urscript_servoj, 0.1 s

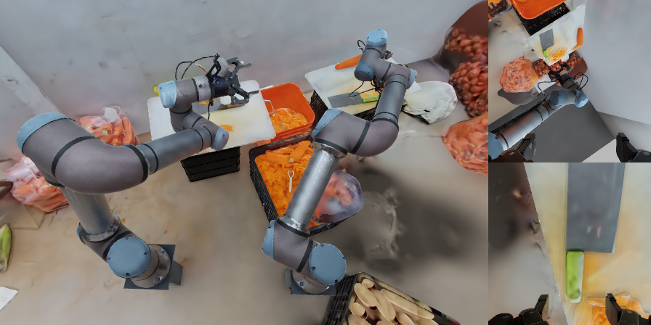R joints 64 -26 31 -112 -108 47, 868 -672 489, 11 -40 -91, 97 26 1, 65. L joints 57 -74 109 -205 -121 40, 570 -66 790, 43 -89 -15, 78 29 55, 88. Camera -119 -47 1441, 48 1 -88, 3 -100 1
servoj([1.1143, -0.4555, 0.5457, -1.9496, -1.8801, 0.8219]) # right
rq_move(66) # right
servoj([0.9992, -1.2930, 1.9083, -3.5834, -2.1071, 0.6906]) # left
rq_move(0) # left

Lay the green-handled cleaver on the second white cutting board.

servoj([1.1152, -0.4552, 0.5398, -1.9470, -1.8810, 0.8223]) # right
